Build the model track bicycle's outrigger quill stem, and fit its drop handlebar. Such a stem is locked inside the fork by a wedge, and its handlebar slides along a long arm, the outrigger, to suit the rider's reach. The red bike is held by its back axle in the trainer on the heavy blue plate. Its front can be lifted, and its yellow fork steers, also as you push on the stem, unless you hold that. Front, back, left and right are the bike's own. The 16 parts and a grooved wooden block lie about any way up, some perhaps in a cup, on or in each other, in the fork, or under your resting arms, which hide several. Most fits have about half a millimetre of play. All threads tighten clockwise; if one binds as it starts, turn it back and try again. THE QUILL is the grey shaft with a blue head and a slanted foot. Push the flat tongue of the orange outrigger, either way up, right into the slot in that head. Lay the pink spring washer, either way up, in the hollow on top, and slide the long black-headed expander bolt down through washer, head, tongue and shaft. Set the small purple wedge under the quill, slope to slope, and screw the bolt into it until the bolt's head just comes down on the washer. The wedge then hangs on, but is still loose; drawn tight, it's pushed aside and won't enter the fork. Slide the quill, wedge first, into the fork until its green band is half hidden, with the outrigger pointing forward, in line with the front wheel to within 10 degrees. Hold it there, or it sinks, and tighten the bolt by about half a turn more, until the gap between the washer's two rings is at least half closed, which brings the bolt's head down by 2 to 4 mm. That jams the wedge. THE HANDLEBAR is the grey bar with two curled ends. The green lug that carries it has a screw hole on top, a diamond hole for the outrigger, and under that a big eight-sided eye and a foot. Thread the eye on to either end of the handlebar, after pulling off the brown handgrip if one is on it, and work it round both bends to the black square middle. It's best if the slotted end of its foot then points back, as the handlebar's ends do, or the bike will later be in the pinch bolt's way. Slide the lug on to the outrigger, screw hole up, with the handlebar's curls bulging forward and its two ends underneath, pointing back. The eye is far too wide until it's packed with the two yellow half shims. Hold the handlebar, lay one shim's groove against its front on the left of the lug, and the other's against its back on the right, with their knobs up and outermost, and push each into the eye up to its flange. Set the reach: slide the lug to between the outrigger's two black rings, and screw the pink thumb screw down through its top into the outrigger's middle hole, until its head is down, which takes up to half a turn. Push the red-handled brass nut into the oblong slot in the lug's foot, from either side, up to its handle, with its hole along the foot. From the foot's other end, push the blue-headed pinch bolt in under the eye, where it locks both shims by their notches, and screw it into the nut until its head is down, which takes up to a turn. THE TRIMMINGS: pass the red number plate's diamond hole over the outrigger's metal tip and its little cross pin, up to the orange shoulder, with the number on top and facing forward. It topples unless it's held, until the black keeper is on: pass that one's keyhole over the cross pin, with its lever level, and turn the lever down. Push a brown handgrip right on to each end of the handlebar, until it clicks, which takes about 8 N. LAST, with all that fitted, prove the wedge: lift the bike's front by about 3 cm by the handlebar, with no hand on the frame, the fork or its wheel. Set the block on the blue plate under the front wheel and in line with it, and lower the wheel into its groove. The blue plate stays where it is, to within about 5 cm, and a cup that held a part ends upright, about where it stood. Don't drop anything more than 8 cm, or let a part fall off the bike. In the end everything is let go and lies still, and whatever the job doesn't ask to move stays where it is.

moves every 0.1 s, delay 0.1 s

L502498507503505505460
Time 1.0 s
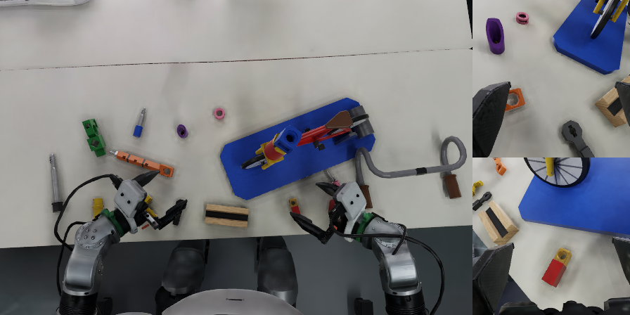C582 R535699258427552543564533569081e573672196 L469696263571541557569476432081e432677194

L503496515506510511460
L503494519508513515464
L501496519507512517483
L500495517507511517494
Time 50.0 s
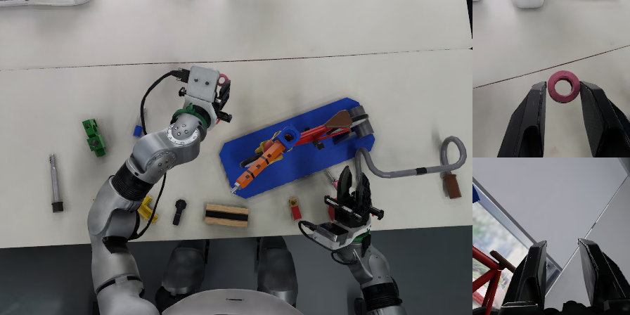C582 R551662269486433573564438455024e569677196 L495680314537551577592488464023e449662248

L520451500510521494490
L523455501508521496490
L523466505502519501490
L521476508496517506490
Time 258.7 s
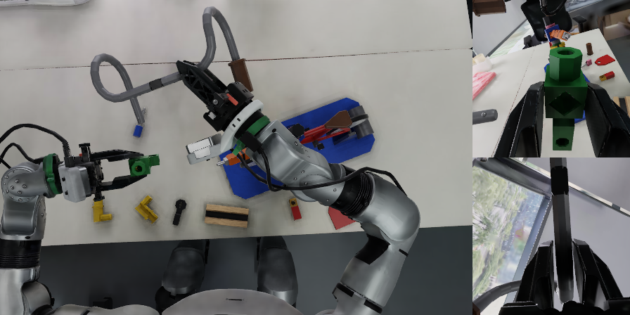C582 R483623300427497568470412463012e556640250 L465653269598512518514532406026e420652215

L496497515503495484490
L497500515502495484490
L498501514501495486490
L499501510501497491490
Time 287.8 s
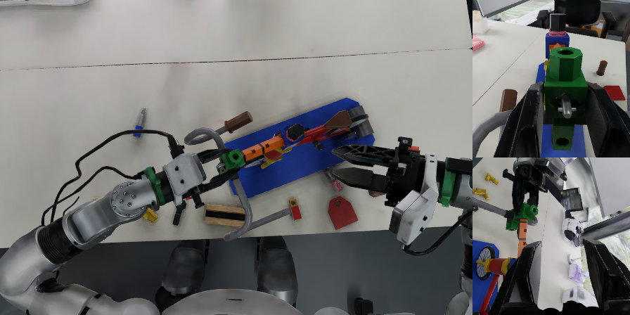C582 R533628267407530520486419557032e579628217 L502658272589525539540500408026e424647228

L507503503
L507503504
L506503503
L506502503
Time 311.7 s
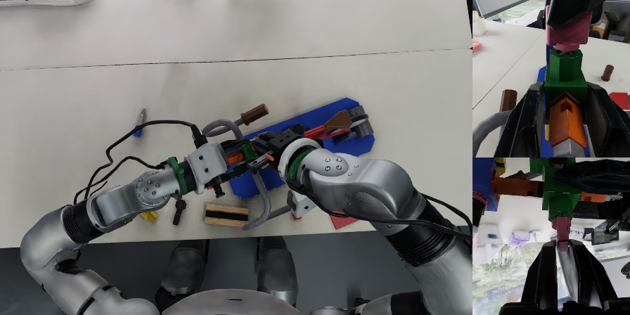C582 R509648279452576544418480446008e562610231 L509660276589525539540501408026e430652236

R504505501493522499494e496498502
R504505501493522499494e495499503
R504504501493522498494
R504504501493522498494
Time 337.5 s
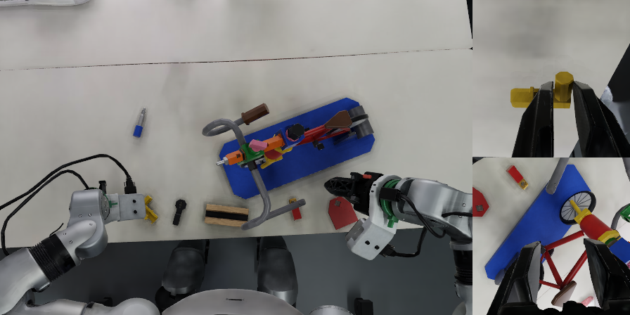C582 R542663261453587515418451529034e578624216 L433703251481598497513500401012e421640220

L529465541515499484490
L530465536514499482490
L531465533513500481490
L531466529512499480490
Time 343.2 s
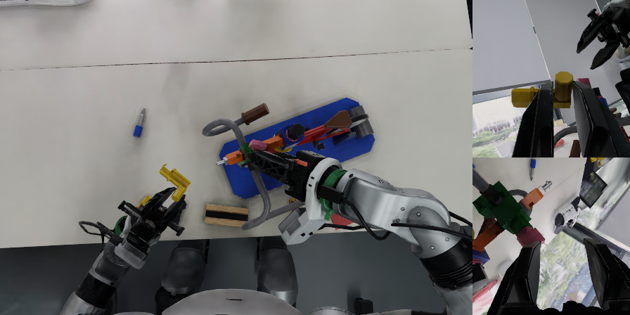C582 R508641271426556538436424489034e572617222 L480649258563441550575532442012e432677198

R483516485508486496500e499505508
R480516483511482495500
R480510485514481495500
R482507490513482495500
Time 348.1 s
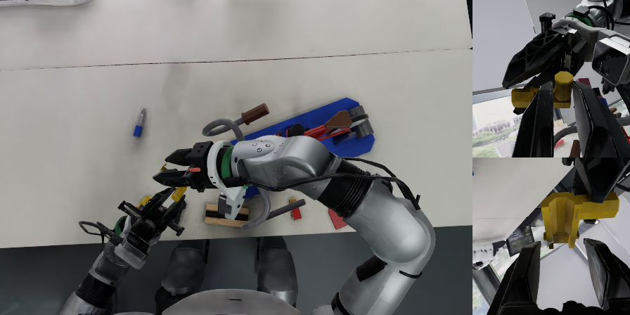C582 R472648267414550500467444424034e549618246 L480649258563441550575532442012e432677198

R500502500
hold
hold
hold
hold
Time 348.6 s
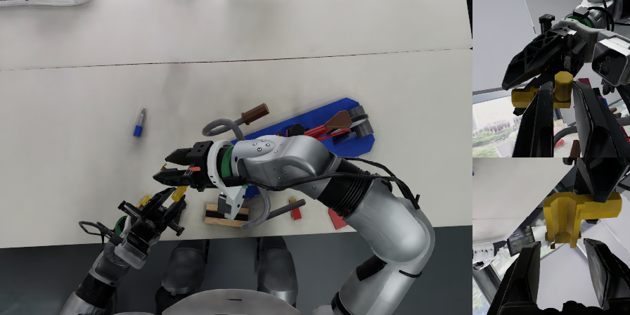C582 R472649267414550501467443425034e549618246 L480649258563441550575532442012e432677198

hold
R500501499499500500467
R500501500499500500467
R500500500500500500481
R500500500500500500481
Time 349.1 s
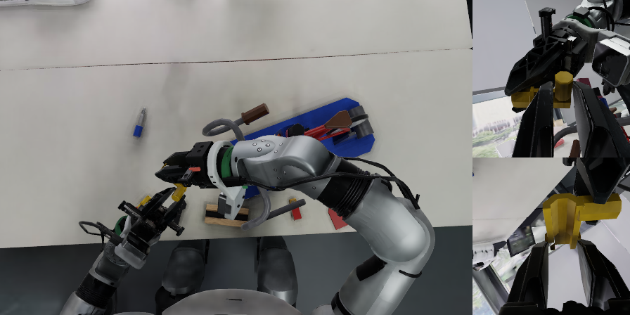C582 R472649267414550500467443425020e549618246 L480649258563441550575532442012e432677198

R500500500500500500481
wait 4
L500500500500500500514
L500500500500500500510
L500500500500500500506
hold
hold
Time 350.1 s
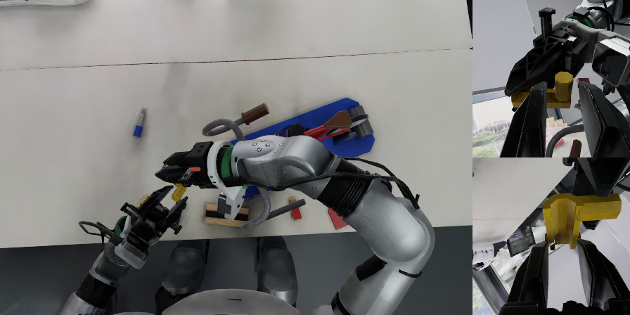C582 R472649267414550500467443425020e550618246 L480649258563441550575532442021e432677198

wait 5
R505496500500500501490 L497503497500500500511
R510492500500500502490 L494506494500500500511
R513489499500500503490 L487514491500500501506
R513489498 L482520489499500502500
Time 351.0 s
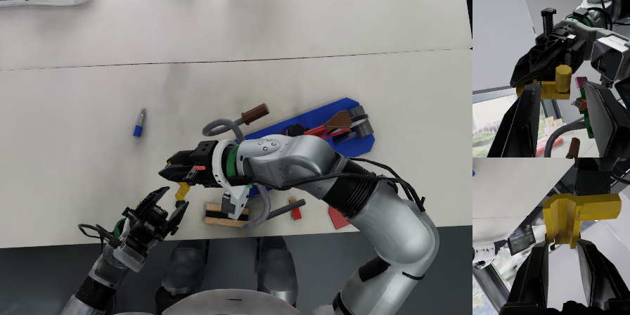C582 R474648267413549501467442425020e551618245 L479650256564441550575532442031e432676197

R511489497501499502490 L490526503498500507500
R511489496502499502490 L500529517496500513500
R509491497 L506525520496500512500
R509491497502499502490 L506530522494499515500
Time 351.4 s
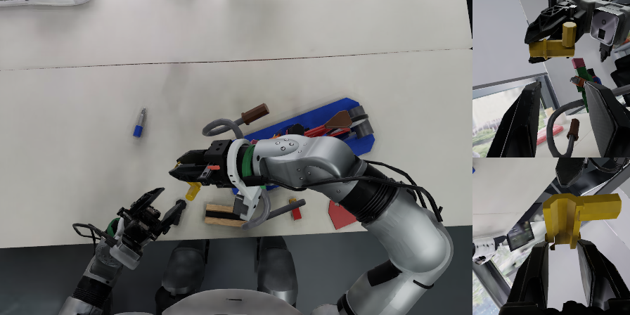C582 R479644267412547501468441426020e555617243 L477658258569447550572538441032e431676197

R510491497 L506532525495499518500
R508492497 L504526521495499515500
R513489495501499503490 L501526521496498516500
R519486494502499504490 L500528524497497518500
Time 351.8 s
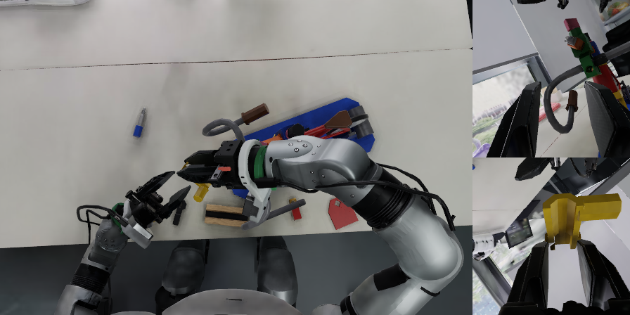C582 R482641267411545502469441425020e558617240 L479666265577463552564548440032e431677203

R528482492502500505490 L498528526498497519500
R531483488502500504490 L496525523498497518500
R534483487502500505490 L495522520498497516500
R521490489501499503490 L495514514499498511500
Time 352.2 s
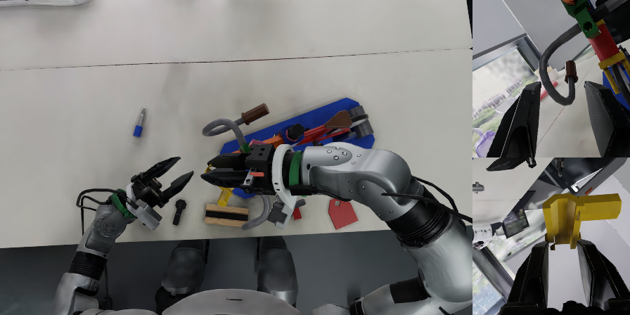C582 R492635265408538505472440425020e565618234 L479675272582480554554559441032e431677208

R522497491499500502490 L494512514500498510500
R529500491498501502490 L493512516500498512500
R537500490498502503490 L493513519501497515500
R533514497495503500490 L492514519501497515500
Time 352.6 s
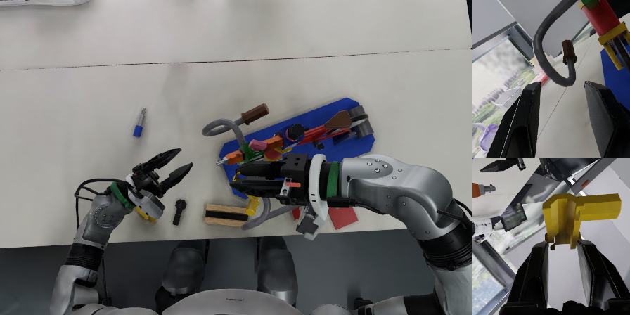C582 R503632262406534507473438426020e571620227 L478679277583491555546566441032e431676211

R529525503493504497490 L492514519501497515500
R526532508493506495490 L491513519501497515500
R525534510494506493490 L491512518502498516500
R523537510496506492490 L491511517502499516500
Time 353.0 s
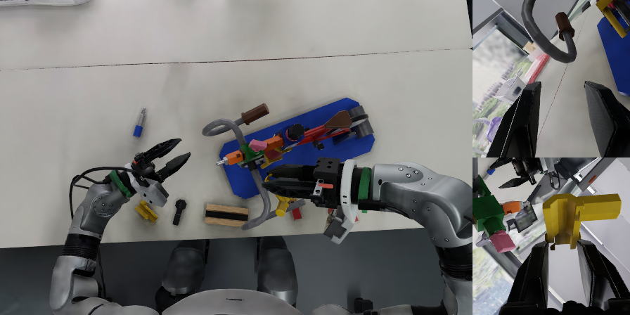C582 R513640263407536510467434433020e575623223 L476684282583505556535575443032e431675216

R522538509496505491490 L491511516502499515500
R515525506498503494490 L493508511500499510500
R516525502499503493490 L494507511501499510500
R520529502500504491490 L494507513501499512500
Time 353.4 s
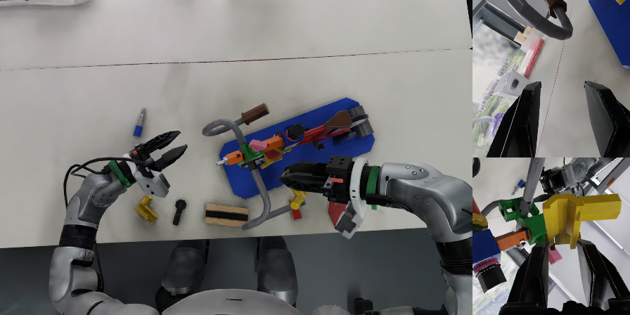C582 R520650266411544514458435437020e577625221 L475688286581516556522580444032e431673220

R525536501500504489490 L493508515502500514500
R516525500500502492490 L494506511501499510500
R519523497502502491490 L494506510502500510500
R523525495503502489490 L495506510502501512500
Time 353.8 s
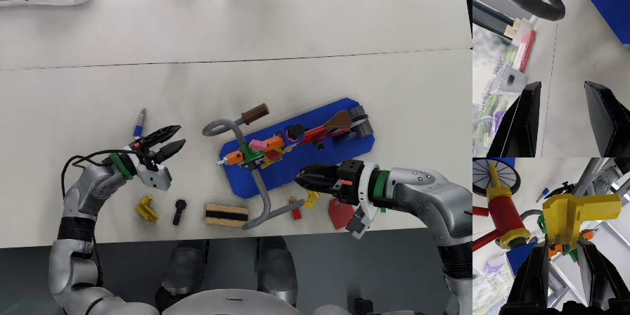C582 R527659266417553518448439439020e578627218 L474691290579526555510583446032e431672223

R528531494504503487490 L494507513503501514500
R529531494505503485490 L494508513503502516500
R532530494506504483490 L494510514504502518500
R524522495505503486490 L495507511503502514500
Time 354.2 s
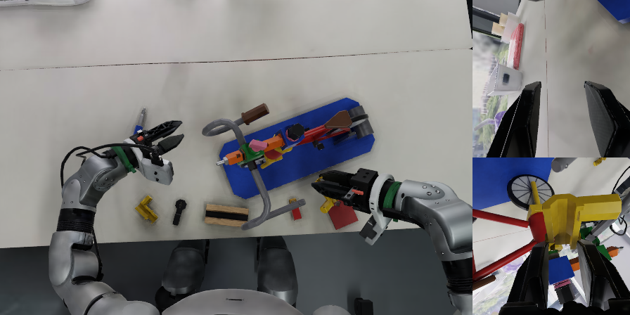C582 R537668265427563526437451439020e579628213 L473694293575538554494585448032e432670227

R523522497505502485490 L494508511503502515500
R526524499505503482490 L495508513505504516500
R528529505506503478490 L494509515506505519500
R526531509506503477490 L493510514506506520500
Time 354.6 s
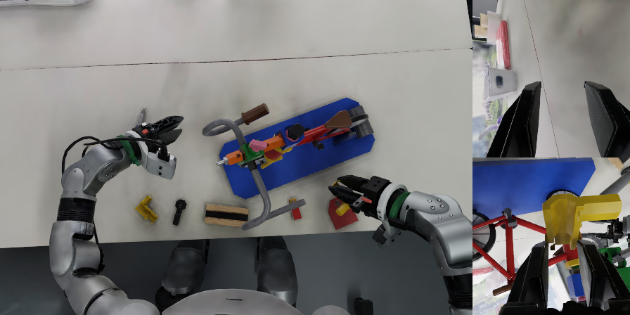C582 R546675264441573534427469440020e580629209 L472698296570550552475585453032e433668231

R518535515504501480490 L494508512506505518500
R509537519504500483490 L494506511506505516500
R505534519503500486490 L495503510505504513500
R501533518503501489490 L495502510505505512500
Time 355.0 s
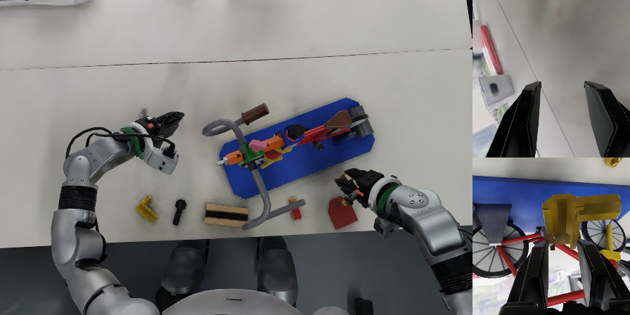C582 R550687270459583538421489439020e580630214 L471701299562561550453580462032e435665236

R496534517502500491490 L495501510505505511500
R491536517502500492490e496520528 L494501510505505512500
R495523511502501496490e498517516 L495500507504503508500
R489508518504501498490 L495499508505505510500
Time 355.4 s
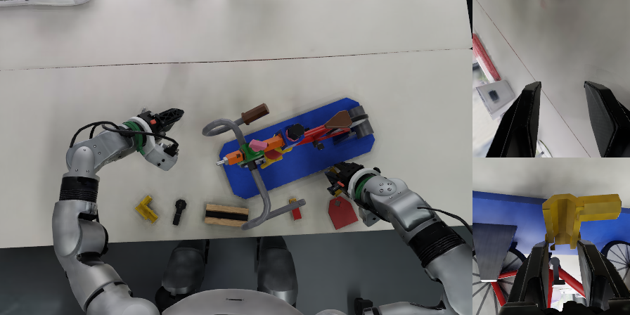C582 R548701273467587537421496439020e578633224 L470703302556567549440574469032e437662240

R482500528506499497490 L494499510506508513500
R480504522 L492499511507510516500
R487501518 L490501509506511517500
R493503513 L490501506504512517500
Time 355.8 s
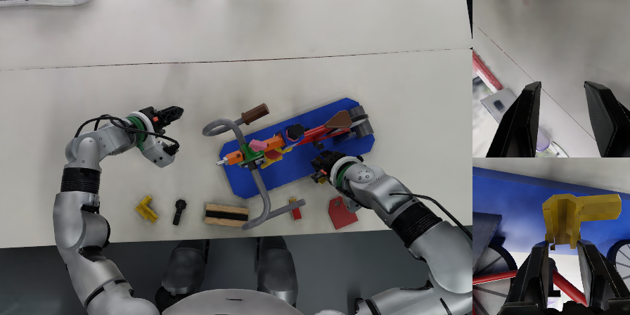C582 R542703281469586540422500438020e575638231 L468704304551572547426565482032e439659243

R495507509 L490500504503513517500
R497511506 L489500501502514517500
R498513504 L489500499501514517500
R499509502 L490500496499514516500
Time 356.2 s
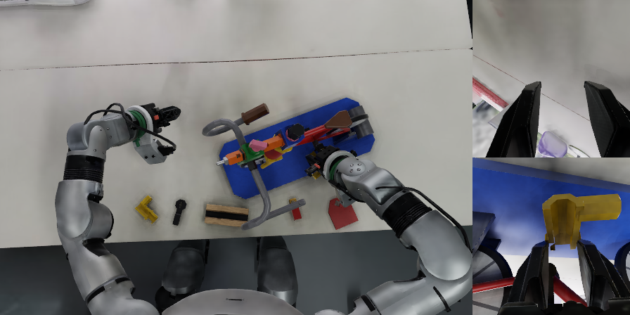C582 R540706283469587539421500439020e573640234 L466704304545580541413549498032e442654247

R500503502 L491498494497514515500
L492498491495515515500
L492499488494514515500
L492499485492514515500
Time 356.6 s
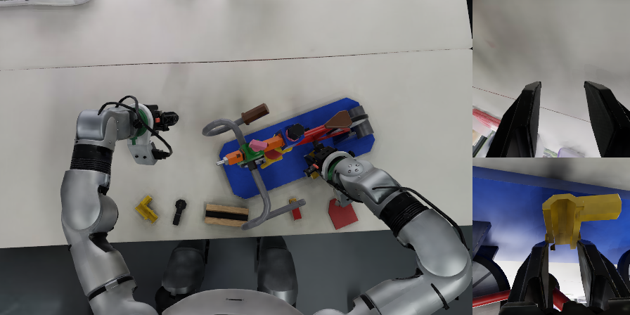C582 R540708283469586540421499439020e573641235 L465705301537588529407535514032e446649250

L494499483491514514500
L495499481490513514500
L493500480490512514500
L495499478489513514500
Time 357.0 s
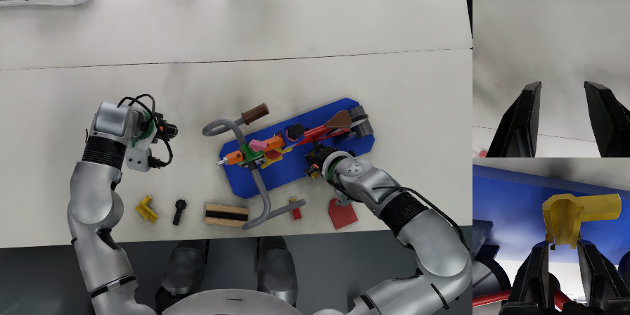C582 R540708283470586540421501439020e573641235 L464706293527596511407523528032e450646252

L495499477489513513500e510485504
L493499476489512514500e510485504
L494500474488511512500
L492501473487510513500
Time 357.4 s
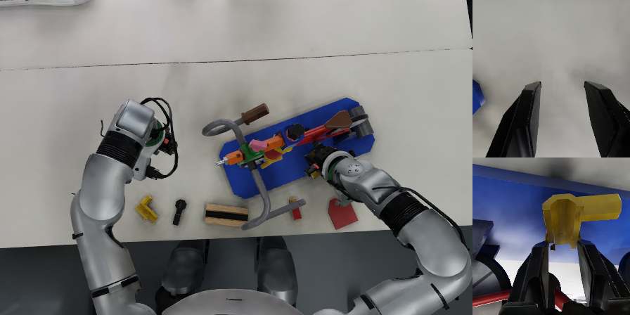C582 R540708283470586540421501439020e573641235 L464707284513599493410515542032e453643254

L491498474488510513500
L488495476489511514500
L487494476489511515500
L486494479490510514500e513488503
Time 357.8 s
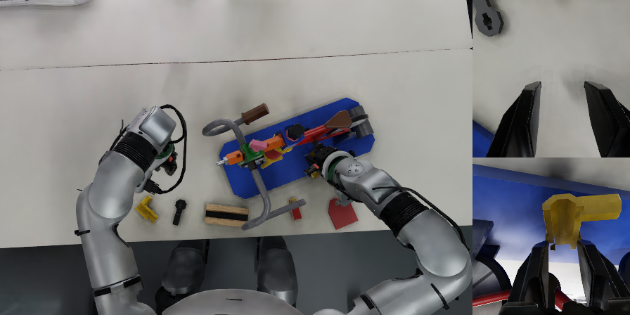C582 R540708283470586540421501439020e573641235 L463708272497597474416511553032e456642254

L486493483492508513500e512487502
L488493487494505510500
L491496494497502506500
L492494498499502505500
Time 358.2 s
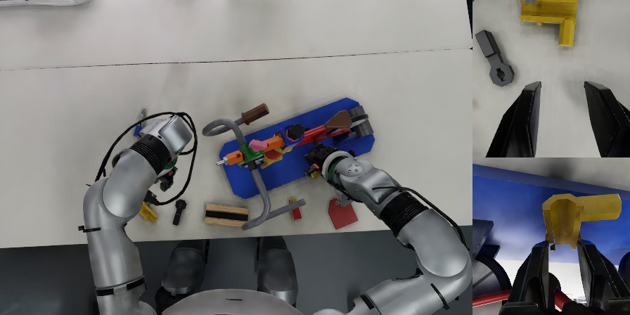C582 R540708283470586540421501439020e573641235 L459707264481591464421508561032e459640255

L493493499499502505500
L493493499499503506500e510490501
L493493500500502506500e511489501
L493494500500501505500
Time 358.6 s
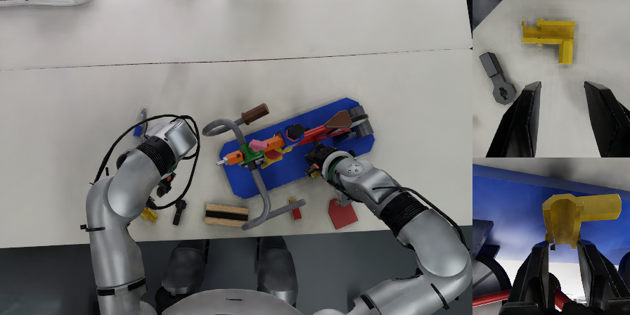C582 R540708283470586540421501439020e573641235 L458706261475588460423507564032e461639255

L492496499499501505500
L493495501500502505500
L495495504502501503500
L496495507503500502500
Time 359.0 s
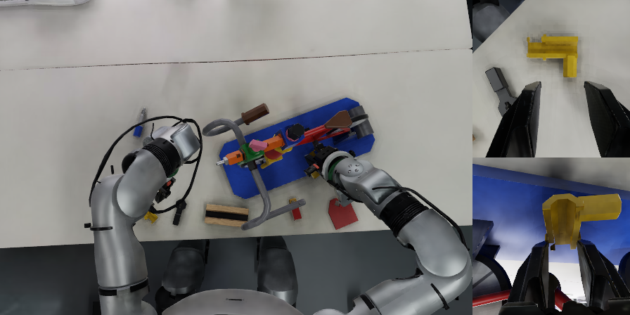C582 R540708283470586540421501439020e573641235 L456706258471585457425507565032e463638256

L497495508504499502500
L497495509504499502500
L497495509504499501500
L498496509504499501500
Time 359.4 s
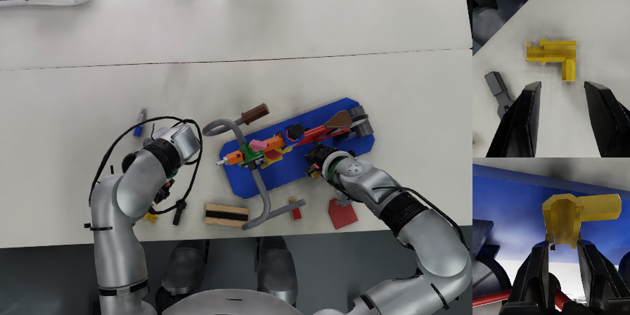C582 R540708283470586540421501439020e573641235 L456705258470585457425506566032e463638256

L498497507503499501500
L498499505
L499499503
hold
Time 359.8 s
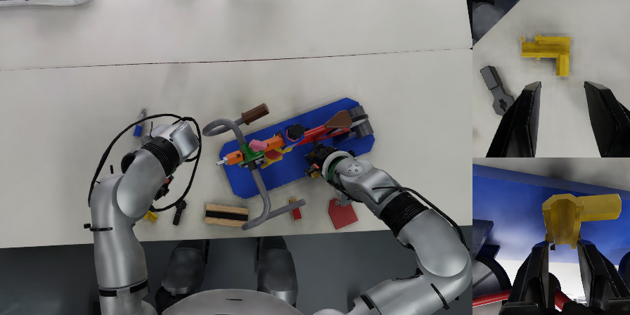C582 R540708283470586540421501439020e573641235 L455704260469586459424504565032e463637255

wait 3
R500501502500501501490
R500502503
R499503503501501501490
R498503503
R497504502
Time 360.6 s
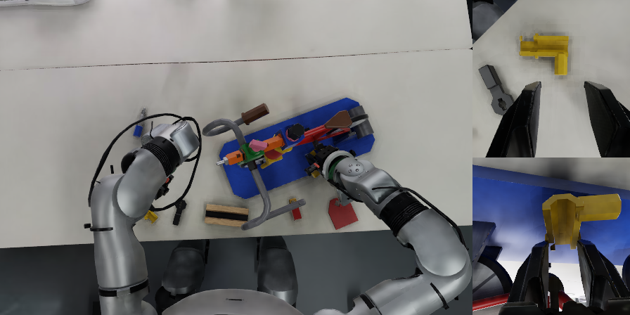C582 R541708284470586541420501440020e573641235 L455704260469586459424504565032e463637255

R498505501
R500500500500500500490
R500500500
hold
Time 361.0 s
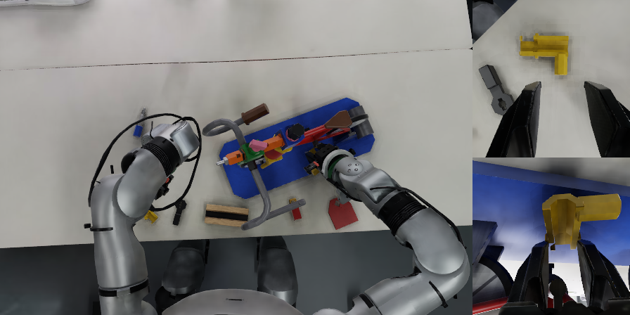C582 R541709286470585543420502440020e573642235 L455704260469586459424504565032e463637255

R501502498
R500502497
R500502496
R500503496
R500504495
R501504495
R501505495
R501506495
R501506495
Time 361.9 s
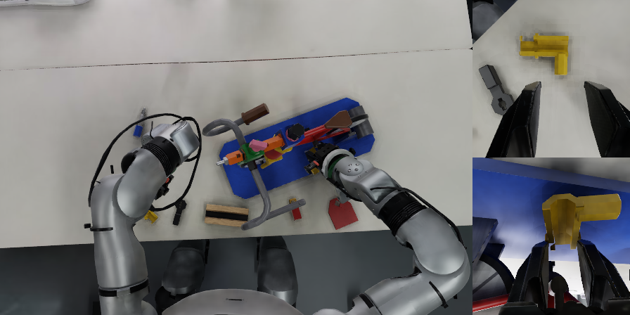C582 R541709286470585544420502441020e573642235 L455704260469586459424504565032e463637255

R501506496
R501505496
R501505496
R501505496
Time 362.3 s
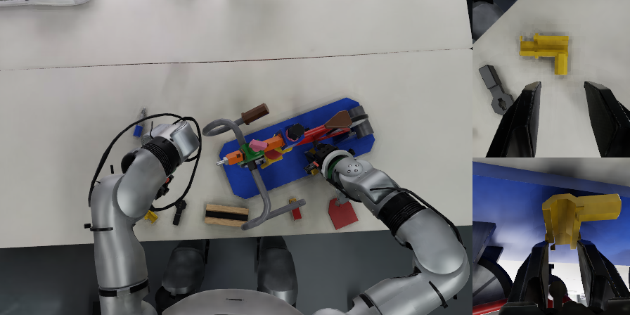C582 R540709285470585544420502441020e573642235 L455704260469586459424504565032e463637255

R501505496
R501504497
R501502498
R501502498
R500500500500500500490
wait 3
R500500500500500500514
R500500500500500500512
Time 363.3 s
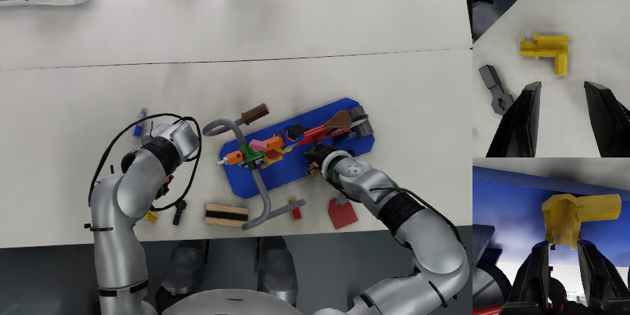C582 R540710285470585543420502440021e573643235 L455704260469586459424504565032e463637255

R500500500500500500509
hold
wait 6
L498507497502501500500
L497513495503502500500
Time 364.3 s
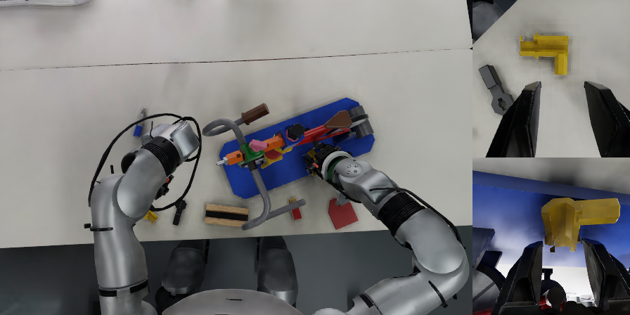C582 R541710285470585543420502440030e573643235 L455704261468586460424503565032e463637255

L500516492501502498500
L502513493501502497500
L501510494
L501509494e502500500
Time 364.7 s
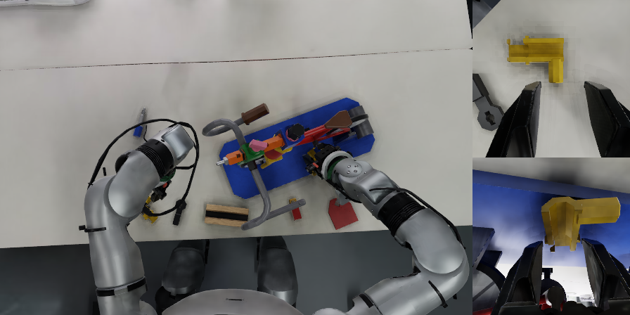C582 R540710285470585543420502440030e573643235 L453709259468587464426500567032e460639255

L501509494e505501501
L499508495
L498508494
L498508494
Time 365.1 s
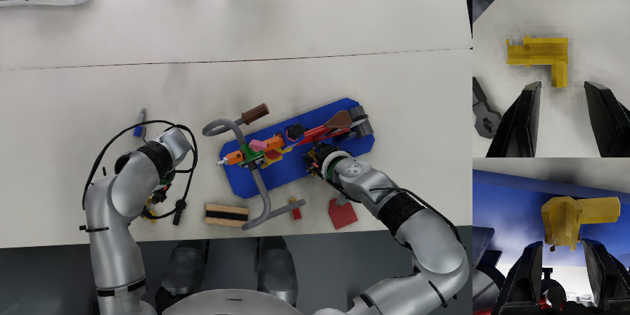C582 R540710285470585543420502440030e573643235 L453711259469588464426501568032e460639255

L499506494
L499503495
L500502496
L500502496
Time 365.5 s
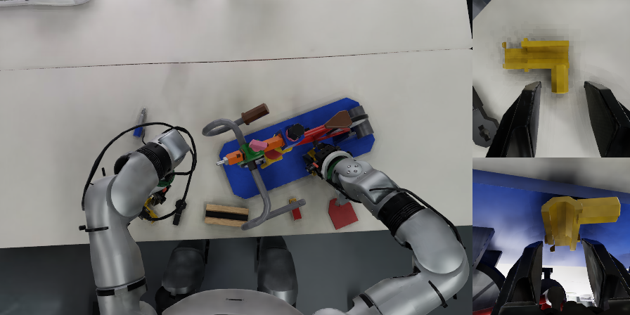C582 R540710285470585543420502440030e573643235 L453713258469588464426501568032e460640255

L500502496
L500502497
L500501497
hold
